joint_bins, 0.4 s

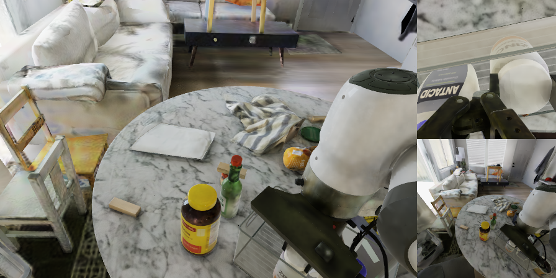R joints 21 5 -4 -141 -1 148 108, 464 141 113, 0 0 -100, 100 -1 0, 46. Camera 381 445 569, 59 -51 -62, -62 -79 6

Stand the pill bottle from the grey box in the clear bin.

128 131 128 127 128 131 127 15
